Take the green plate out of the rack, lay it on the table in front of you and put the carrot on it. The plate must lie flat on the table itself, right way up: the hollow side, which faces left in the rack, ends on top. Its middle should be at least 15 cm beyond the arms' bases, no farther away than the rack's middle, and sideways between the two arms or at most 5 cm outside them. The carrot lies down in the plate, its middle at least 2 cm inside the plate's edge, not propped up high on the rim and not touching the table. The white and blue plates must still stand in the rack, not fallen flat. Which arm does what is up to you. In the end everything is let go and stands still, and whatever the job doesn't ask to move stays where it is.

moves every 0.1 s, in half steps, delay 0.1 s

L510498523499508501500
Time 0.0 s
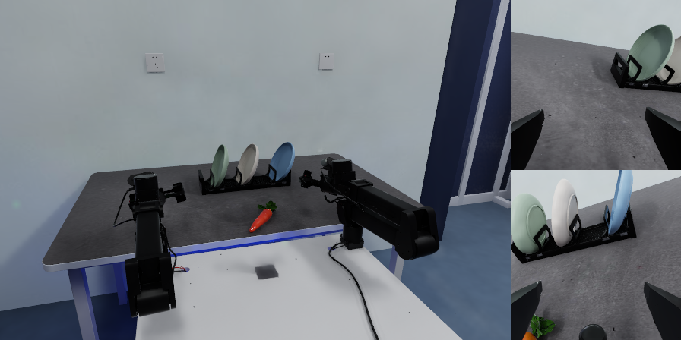C520 R550617543451524584584537539092 L425614507494519598597479510091

L521496543496516504500
L537480575498530507490
L547468598501538510490
L555460612502544511488
L555462615502546511492
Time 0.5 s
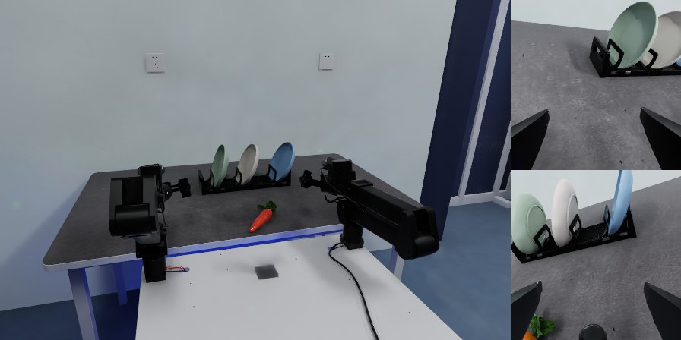C520 R550617543451524584584537539092 L433615526517530594598481489079

L557468614500548511489
L560476611495548510492
L561480610495548510489
L560490605491548508492
L560496600490546510489
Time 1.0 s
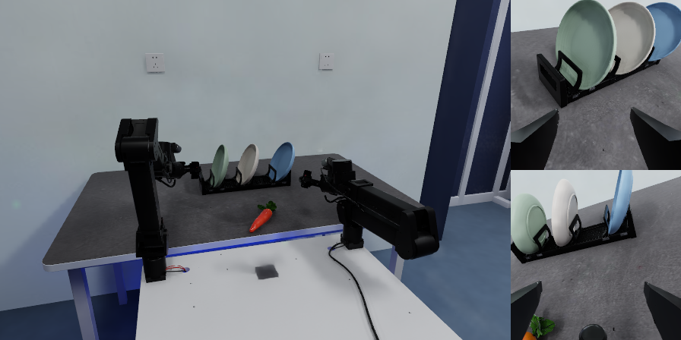C520 R550617543451524584584537539092 L446610554548536580588485455061

L562500598490544510493
L558510580490534507494
L553520563491526505500
L542522543494516503500
L531518531497510503500
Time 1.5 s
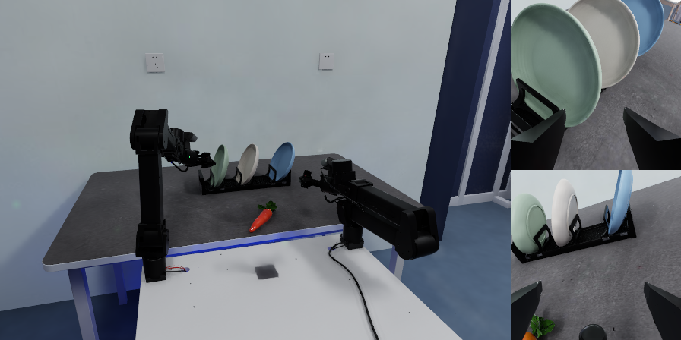C520 R550617543451524584584537539092 L459611574563544564575486436052

L516510515
L507506504
L503506503
L503506503
L503504503
L503504500
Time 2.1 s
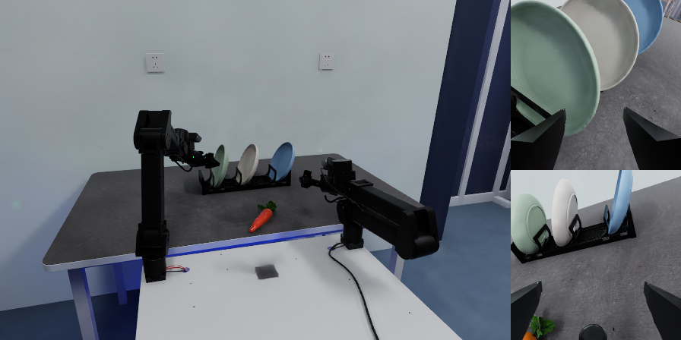C520 R550617543451524584584537539092 L460612576564544563574486434052

L503504500
hold
hold
hold
hold
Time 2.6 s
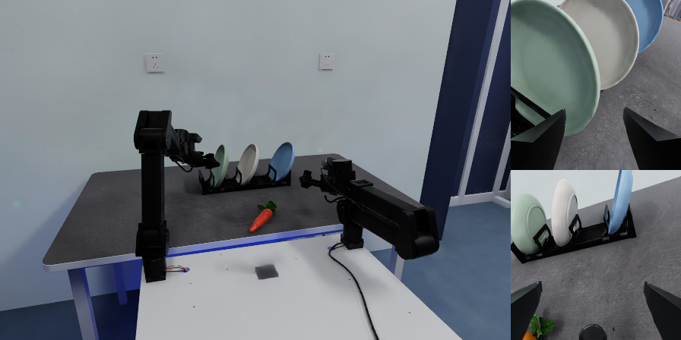C520 R550617543451524584584537539092 L461612576564544562574486434052

L512502510
L523502522
L530504529501498499493
L526504531500496497493
L520504528
L511502517
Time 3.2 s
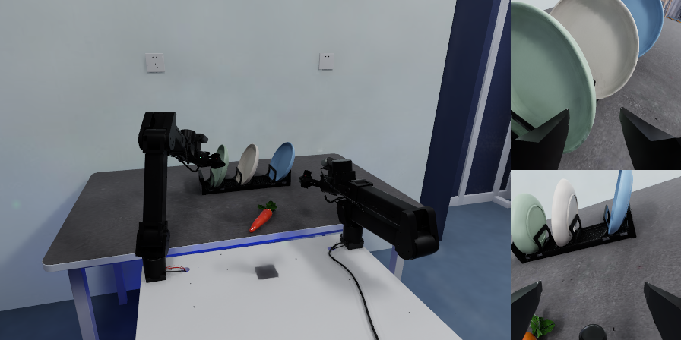C520 R550617543451524584584537539092 L467614581565544562573485433045

L508504514500496500494
L508504514500498500494
L508506514
L507506513
L507504513
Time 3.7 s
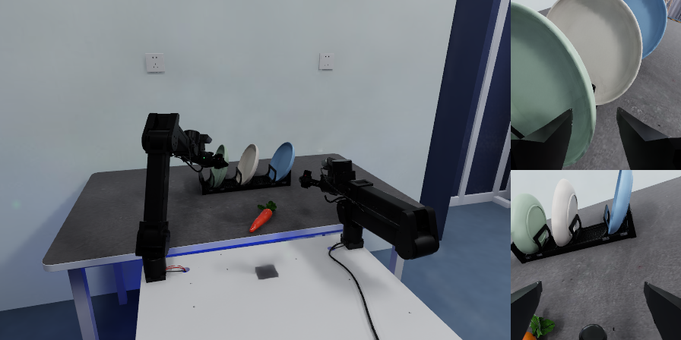C520 R550617543451524584584537539092 L470615583565544562573485433040

L508504514
L505502512
L501502507500496500461
L497500506501496499461
L497498506503498500477
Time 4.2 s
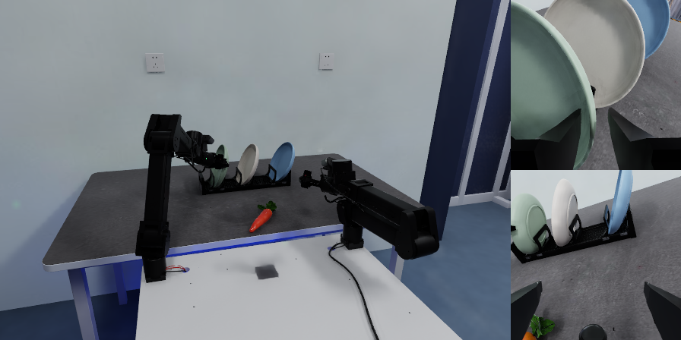C520 R550617543451524584584537539092 L471616585565544562574485434006

L499500501500498500495
hold
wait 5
L504478502
L510456502
L521430499
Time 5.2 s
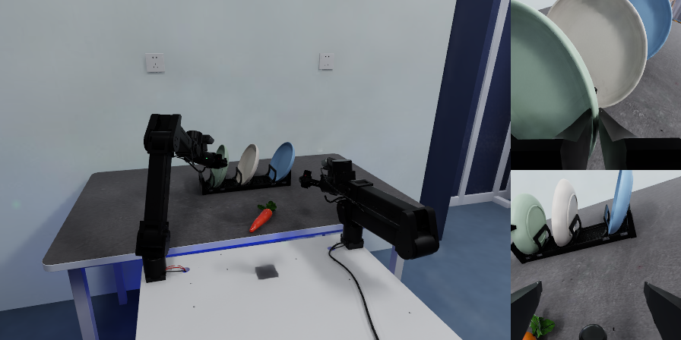C520 R550617543451524584584537539092 L472615585564546562575483436006

L528408498
L532400473507504502496
L536414445501506504496
L530460420498510521496
L523500407496514537496
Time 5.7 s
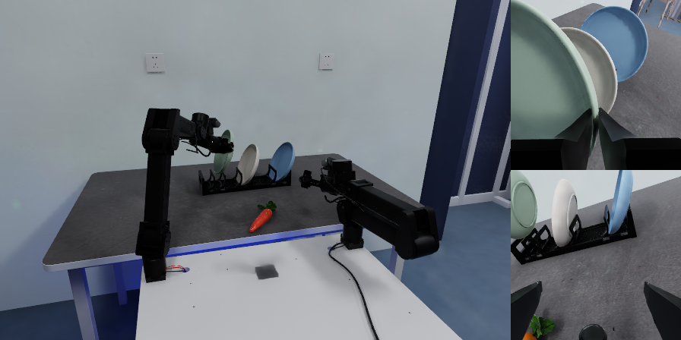C520 R550617543451524584584537539092 L479597577563548562574489433005

L505542408495516551496
L496560411498520557496
L489564415498522559496
L489560418498522559496
L487558419499522558496
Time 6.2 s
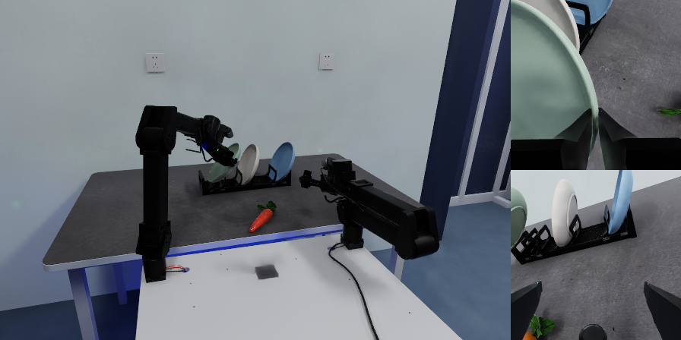C520 R550617543451524584584537539092 L479611556543575551562517423005

L485558419499522558496
L482554419499520558496
L480552420499520558496
L479558421498520557496
L477564423498518557496
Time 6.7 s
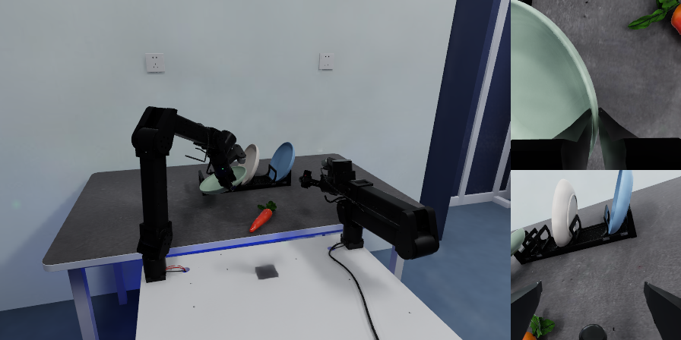C520 R550617543451524584584537539092 L476626536511589545534539414005

L478564436498514545496
L482558448500510535496
L490544474502504520496
L496534487501502510496
L497514500
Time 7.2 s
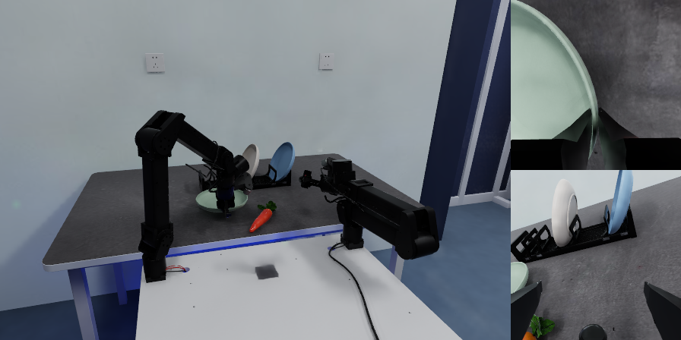C520 R550617543451524584584537539092 L472640524491590543514544411005

hold
L499496501
L499496501
hold
hold
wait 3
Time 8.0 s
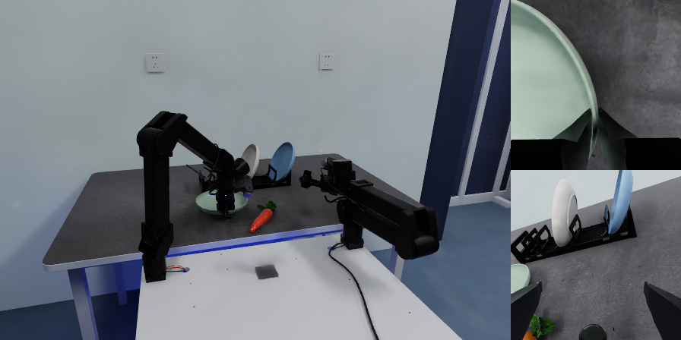C520 R550617543451524584584537539092 L472641524491590543515544412005

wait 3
L500506500
L500512500
L501516501
L501520501
L501520501
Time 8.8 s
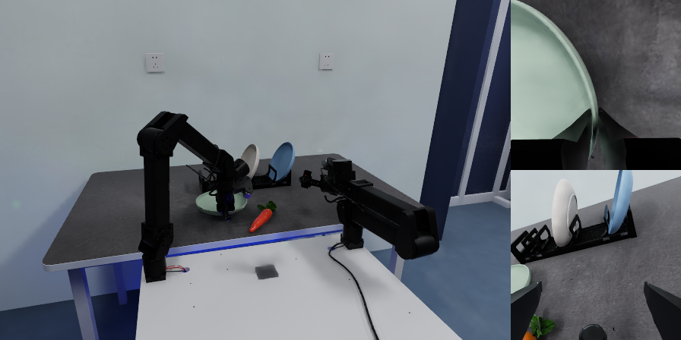C520 R550617543451524584584537539092 L472642524491590543515544412005

L500518500
L500516500
L500516500
L500516500
L501516499
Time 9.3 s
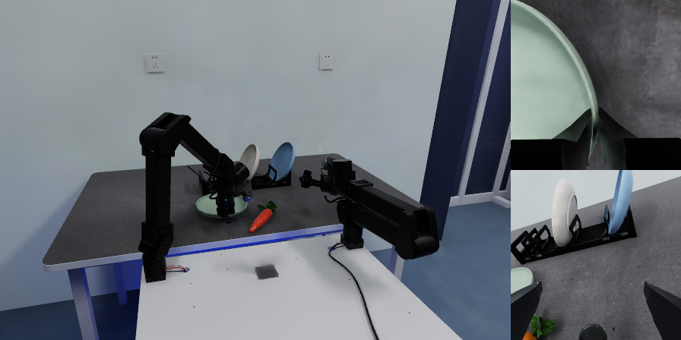C520 R550617543451524584584537539092 L472645524491590544515544412005

L503512500
L501510499
L500510494
L500510494
L500510494
L500510494
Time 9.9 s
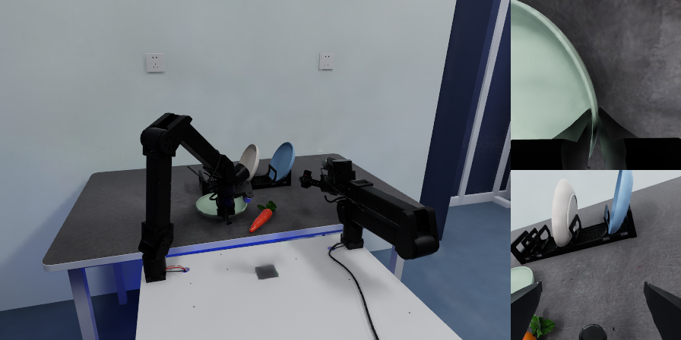C520 R550617543451524584584537539092 L472646525491589545515546412005

L500500500500500500496
L500500500
hold
hold
L500498500500500500516
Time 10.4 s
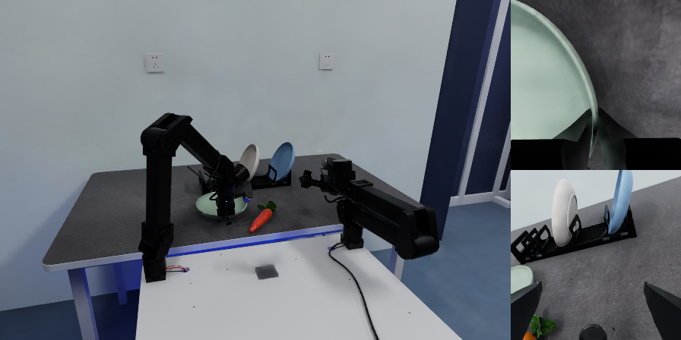C520 R550617543451524584584537539092 L472646525491589545515546412005

L500496500500500500516
R486504491492506497500 L503478489500500500524
R470506482482512495500 L505460479500500500514
R457508472469526490493 L502442470500500500515
R449512466462536489493 L497438465500500500509
